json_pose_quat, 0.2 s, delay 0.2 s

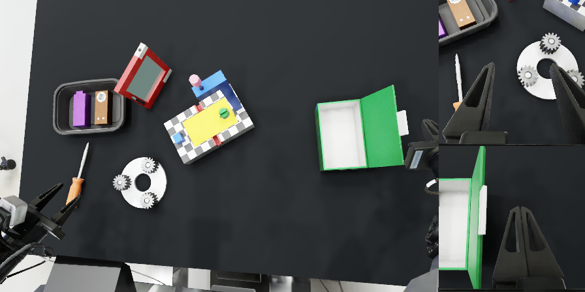R 398 -439 167, 76 5 -64, 7 -100 0, 0. L 257 274 176, 75 -34 -57, -42 -91 0, 49. Camera 299 -196 730, 11 22 -97, 2 -97 -22
{"right": {"position": [0.398, -0.439, 0.167], "rotation": [0.014, -0.906, -0.034, -0.422], "gripper": 0.000}, "left": {"position": [0.257, 0.274, 0.176], "rotation": [0.101, 0.866, -0.188, 0.452], "gripper": 0.049}}

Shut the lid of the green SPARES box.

{"right": {"position": [0.398, -0.437, 0.157], "rotation": [0.015, -0.905, -0.035, -0.423]}, "left": {"position": [0.257, 0.273, 0.176], "rotation": [0.101, 0.866, -0.189, 0.452], "gripper": 0.048}}
